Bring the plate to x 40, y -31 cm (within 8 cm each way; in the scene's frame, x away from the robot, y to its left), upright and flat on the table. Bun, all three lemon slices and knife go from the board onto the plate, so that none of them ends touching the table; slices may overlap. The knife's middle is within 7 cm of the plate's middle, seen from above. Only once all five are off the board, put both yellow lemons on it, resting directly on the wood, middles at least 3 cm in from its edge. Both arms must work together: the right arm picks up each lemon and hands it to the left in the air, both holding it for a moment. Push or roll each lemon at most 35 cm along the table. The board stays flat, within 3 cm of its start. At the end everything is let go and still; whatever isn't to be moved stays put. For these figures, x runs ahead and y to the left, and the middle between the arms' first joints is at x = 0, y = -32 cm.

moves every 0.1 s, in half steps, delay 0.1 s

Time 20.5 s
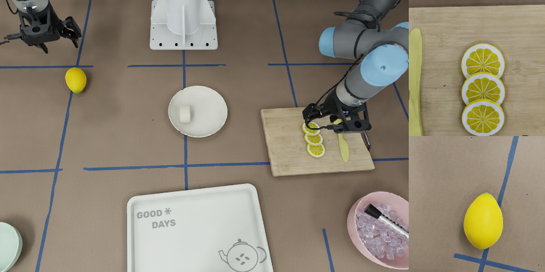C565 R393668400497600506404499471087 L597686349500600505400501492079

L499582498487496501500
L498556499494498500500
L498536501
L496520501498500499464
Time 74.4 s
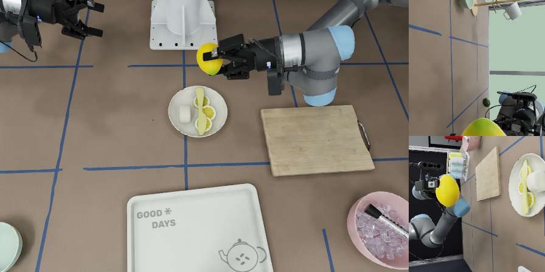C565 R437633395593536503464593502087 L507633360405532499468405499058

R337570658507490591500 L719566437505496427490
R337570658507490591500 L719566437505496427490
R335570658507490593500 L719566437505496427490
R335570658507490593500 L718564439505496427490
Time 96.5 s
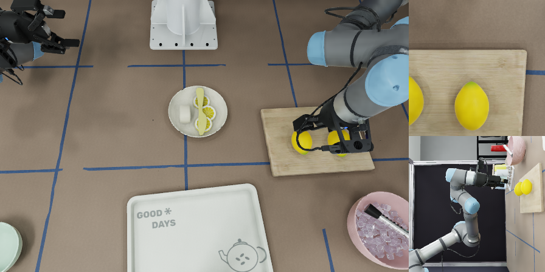C565 R425623377600500499500600500087 L581663331499599516400500491088

hold
hold
hold
hold
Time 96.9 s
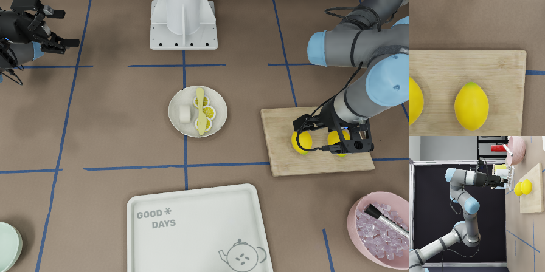C565 R425623377600500499500600500087 L581663331499599516400500491088

hold
hold
hold
hold
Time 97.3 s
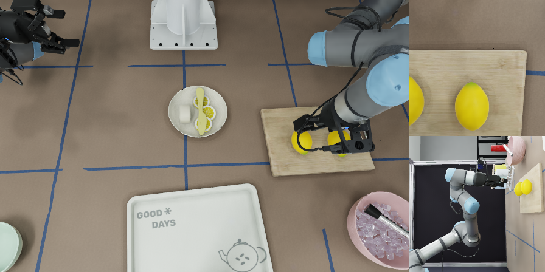C565 R425623377600500499500600500087 L581662330499599516400500491088

hold
hold
hold
hold
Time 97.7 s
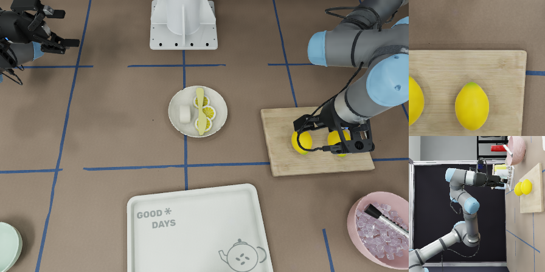C565 R425623377600500499500600500087 L581662330499599516400500491088

done
